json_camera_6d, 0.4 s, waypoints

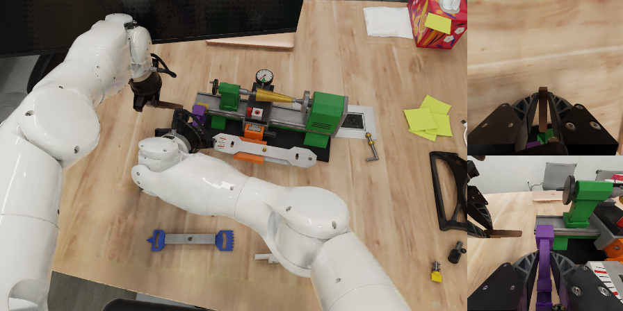R -103 -73 859, 17 -40 90, 98 18 -11, 16. L -214 -150 904, 4 32 95, 22 -93 31, 15. Camera 802, 0 -47 -88
{"right": {"position": [-0.103, -0.073, 0.859], "rotation": [0.122, -0.896, -0.426, 0.977, 0.183, -0.106], "gripper": 0.016}, "left": {"position": [-0.214, -0.150, 0.904], "rotation": [-0.975, -0.191, 0.110, 0.216, -0.927, 0.306], "gripper": 0.015}}

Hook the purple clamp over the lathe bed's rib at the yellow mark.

{"right": {"position": [-0.102, -0.079, 0.859], "rotation": [0.123, -0.896, -0.426, 0.977, 0.184, -0.106], "gripper": 0.000}, "left": {"position": [-0.215, -0.150, 0.904], "rotation": [-0.975, -0.191, 0.110, 0.216, -0.927, 0.306], "gripper": 0.008}}
